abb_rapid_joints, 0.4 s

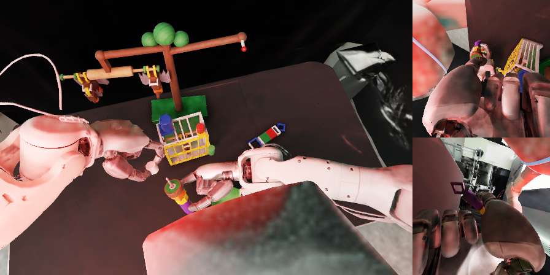R joints 51 -44 13 103 -57 13 0, 276 60 149, -57 80 -17, -74 -42 52, 22, tips -42 -82 196, -40 -112 197, -23 -78 100, -3 -80 92, 15 -86 82. L joints 117 -60 -24 108 -86 30 18, 363 115 244, -37 -17 -91, 76 -62 -20, 18, tips -41 87 192, -41 116 195, -19 78 98, 0 79 93, 19 85 82. Camera 190 34 806, 35 -10 -93, -27 -96 0
T_ROB_R: MoveAbsJ [51.0,-44.3,12.8,102.6,-57.0,12.8,0.0], vmax, fine, tool0;
T_ROB_R: g_MoveTo 22.2;
T_ROB_R: Set_thumb [-42.4,-82.0,195.7];
T_ROB_R: Set_index [-39.7,-111.9,196.7];
T_ROB_R: Set_middle [-22.8,-78.2,100.2];
T_ROB_R: Set_ring [-2.8,-80.0,92.2];
T_ROB_R: Set_little [15.1,-86.1,81.6];
T_ROB_L: MoveAbsJ [117.2,-59.9,-24.3,108.2,-86.2,30.3,17.8], vmax, fine, tool0;
T_ROB_L: g_MoveTo 18.4;
T_ROB_L: Set_thumb [-40.6,87.1,191.9];
T_ROB_L: Set_index [-40.8,115.9,194.6];
T_ROB_L: Set_middle [-19.0,78.3,98.3];
T_ROB_L: Set_ring [0.5,79.3,92.5];
T_ROB_L: Set_little [19.0,85.3,81.7];

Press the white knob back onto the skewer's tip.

T_ROB_R: g_MoveTo 0.0;
T_ROB_R: Set_thumb [-42.7,-81.2,196.1];
T_ROB_R: Set_index [-39.5,-111.4,196.5];
T_ROB_L: MoveAbsJ [121.5,-58.4,-23.6,109.8,-73.5,36.8,12.5], vmax, fine, tool0;
T_ROB_L: g_MoveTo 0.0;
T_ROB_L: Set_thumb [-40.7,86.9,192.0];
T_ROB_L: Set_index [-40.8,115.7,194.5];
